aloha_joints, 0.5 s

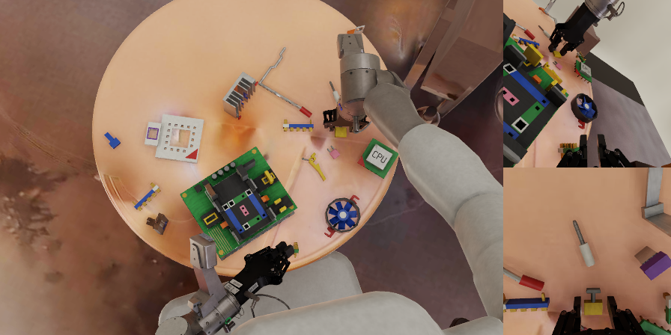R joints 33 16 -39 -35 79 51 -37, 428 -263 15, 0 0 -100, -33 -94 0, 33. L joints 19 8 27 -66 -24 -5 -42, 218 -67 89, 39 -88 -25, -57 -45 68, 13. Camera 113 32 1304, 22 -7 -97, -30 -95 0
[0.327, 0.136, 0.475, -1.151, -0.423, -0.084, -0.731, 0.18, 0.583, 0.278, -0.673, -0.610, 1.376, 0.884, -0.646, 0.47]

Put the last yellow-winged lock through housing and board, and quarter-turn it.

[0.354, 0.152, 0.472, -1.228, -0.424, -0.041, -0.700, 0.17, 0.578, 0.280, -0.665, -0.624, 1.384, 0.885, -0.664, 0.13]
